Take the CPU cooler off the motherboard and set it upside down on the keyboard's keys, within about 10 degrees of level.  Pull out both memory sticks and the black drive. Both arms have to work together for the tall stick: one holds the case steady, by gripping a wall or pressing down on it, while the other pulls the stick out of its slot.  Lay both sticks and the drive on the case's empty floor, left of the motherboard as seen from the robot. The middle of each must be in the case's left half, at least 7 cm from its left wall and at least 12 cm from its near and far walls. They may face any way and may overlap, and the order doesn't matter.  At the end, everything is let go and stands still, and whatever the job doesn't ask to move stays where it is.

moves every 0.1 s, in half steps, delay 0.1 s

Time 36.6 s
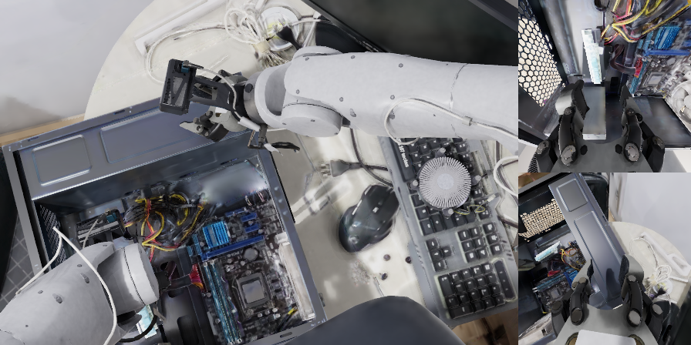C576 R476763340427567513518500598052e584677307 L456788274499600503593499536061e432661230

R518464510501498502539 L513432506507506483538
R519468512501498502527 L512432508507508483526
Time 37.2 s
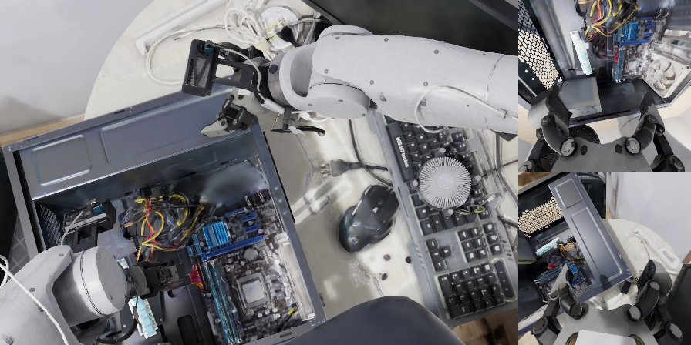C576 R484756344428568514518500598118e591673306 L460770275515598509594483529120e427654216

R493492496
R493490496
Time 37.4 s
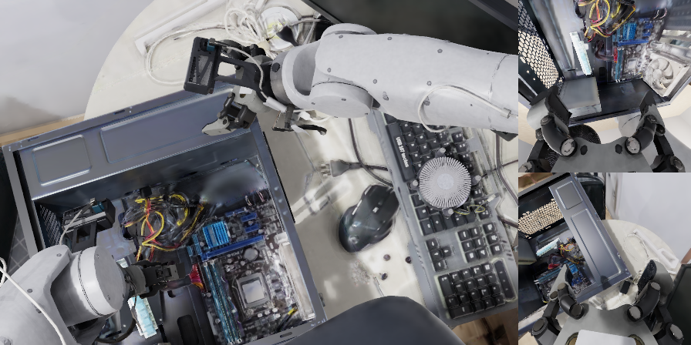C576 R484756344427567514518500598119e592673305 L460769275516598509594482529120e427654215

R493490496
R493490496
R492490498
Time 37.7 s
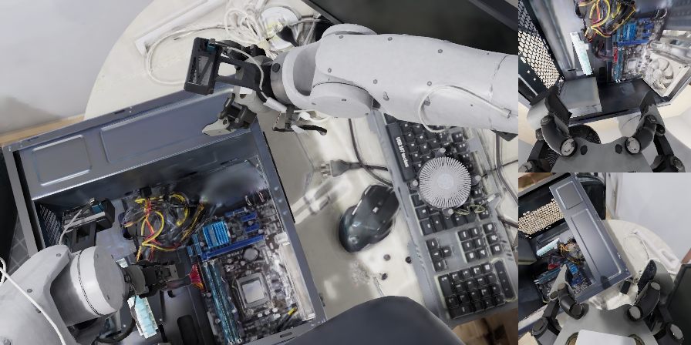C576 R484756344427567514518500598119e592673305 L460769275516598509594482529120e427654215

R494494498
R496496499
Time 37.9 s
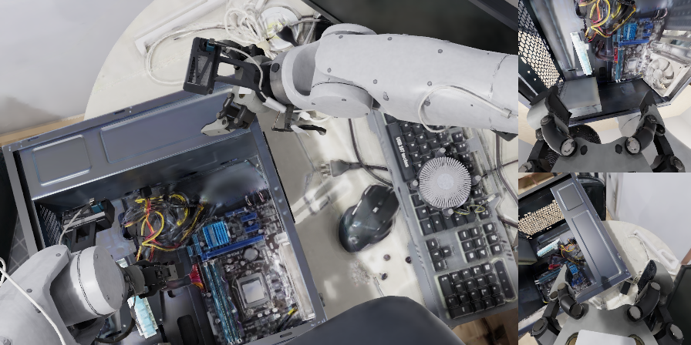C576 R483755344427567514518500598119e592673305 L459769275516598509594482528120e427654215

hold
hold
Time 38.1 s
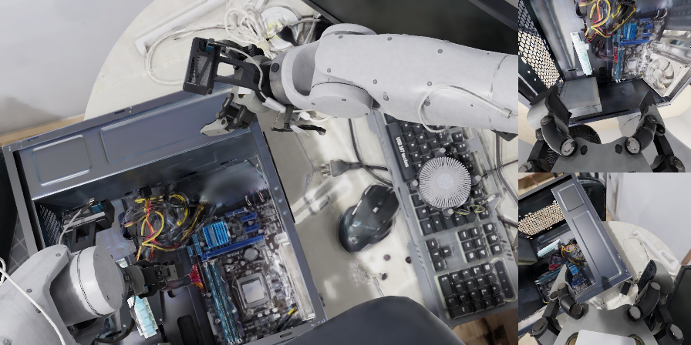C576 R483755344426566513518500598119e592673305 L459769275516598509594482528120e427654215

hold
hold
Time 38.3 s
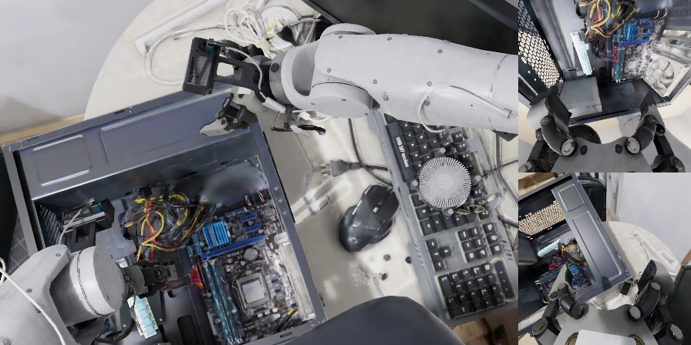C576 R483755344426566513518500598119e592673305 L459769275516598509594482528120e427654215

hold
hold
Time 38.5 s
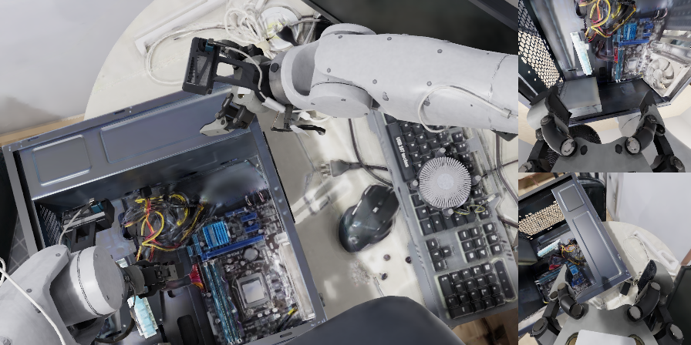C576 R483755344426566513518500598119e592673305 L459769275516598509594482528120e427654215

hold
hold
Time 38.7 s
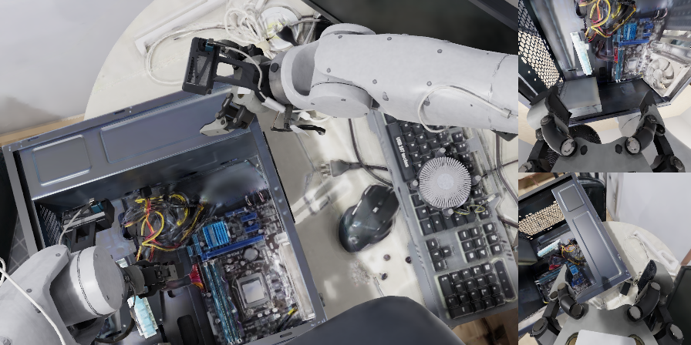C576 R483755344426566513518500598119e592673305 L459769275516598509594482528120e427654215

hold
hold
